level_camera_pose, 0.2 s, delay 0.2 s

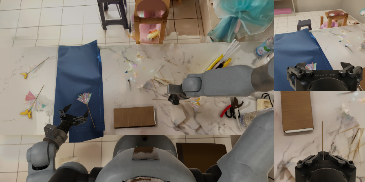R 146 981 200, -22 98 1, 6 0 100, 2. L -335 881 149, 22 61 76, 96 -2 -26, 102. Camera 1055, -4 97 25, 100 4 0
R536745300478598501506500600002 L416720287522561576596498474102

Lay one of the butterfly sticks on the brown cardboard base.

R526745301477597495475500597000
